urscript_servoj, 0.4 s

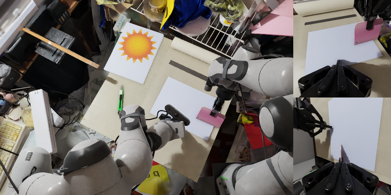R joints 25 10 -20 -147 25 126 -78, 301 -303 60, -47 25 -85, 75 -40 -53, 3. L joints 80 -39 -146 -139 9 201 -44, 279 -130 17, 40 -36 -85, -68 -73 -1, 0. Camera 3 14 1207, 32 -1 -95, -3 -100 0
servoj([0.4414, 0.1813, -0.3536, -2.5717, 0.4329, 2.1930, -1.3688]) # right
rq_move(246) # right
servoj([1.4029, -0.6882, -2.5402, -2.4265, 0.1632, 3.5068, -0.7675]) # left
rq_move(255) # left

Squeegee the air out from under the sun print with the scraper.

servoj([0.3818, 0.3321, -0.3713, -2.3905, 0.4312, 2.1806, -1.4323]) # right
rq_move(255) # right
servoj([1.4144, -0.7181, -2.5549, -2.4093, 0.1599, 3.5115, -0.7765]) # left
